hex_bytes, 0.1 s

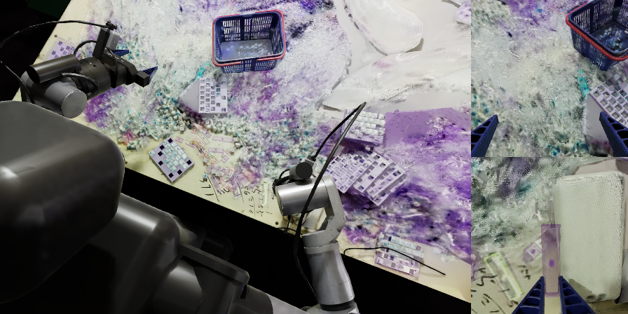R 168 860 74, 8 98 16, 89 1 -46, 16. L -279 705 453, 44 57 69, 85 -2 -52, 103. Camera 925, 0 98 22, 100 0 0

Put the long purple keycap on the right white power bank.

81685B80580A7EA7E8FFF800800800800800800000
